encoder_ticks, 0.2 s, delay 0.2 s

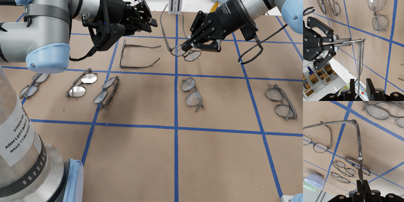R joints 93 -82 120 -133 -43 67, 465 -15 178, 0 73 -68, -88 -31 -35, 4. L joints -84 -90 -140 -1 41 -198, 477 87 231, 49 -71 -51, 14 64 -76, 20. Camera -134 47 572, 69 4 -72, 6 -100 1
3110,1118,3414,536,1557,2816,4,1096,1028,455,2034,2513,-203,20

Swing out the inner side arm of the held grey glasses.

3110,1118,3414,536,1556,2816,0,1107,1042,452,2010,2505,-188,19
